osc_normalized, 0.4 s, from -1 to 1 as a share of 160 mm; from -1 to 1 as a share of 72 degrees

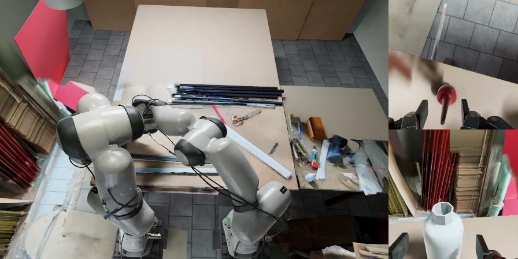R 510 441 69, 13 89 -44, 99 -15 -1, 83. L 332 498 56, 0 -1 -100, 97 26 0, 46. Camera -136 9 1169, 50 -1 -87, 2 -100 3

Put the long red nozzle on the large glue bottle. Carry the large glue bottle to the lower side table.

[0.006, 0.072, -0.048, 0.000, 0.000, 0.000, -0.86, -0.002, -0.004, -0.086, -0.002, 0.001, 0.001, -0.04]
